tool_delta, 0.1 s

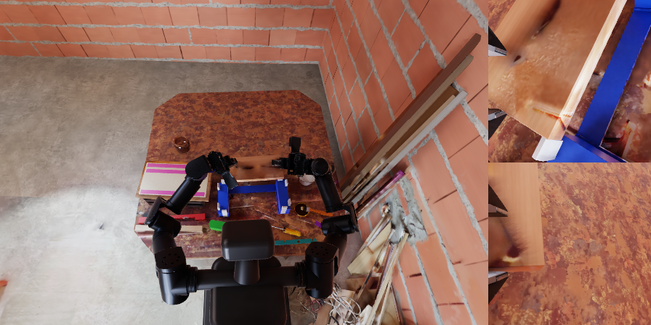R 166 1170 660, -35 80 48, 93 36 8, 58. L -84 1172 651, 21 88 42, -85 37 -36, 55. Camera 1328, -1 87 50, 100 1 0

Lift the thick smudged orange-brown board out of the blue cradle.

R510491505502500500499 L494485503503501501499
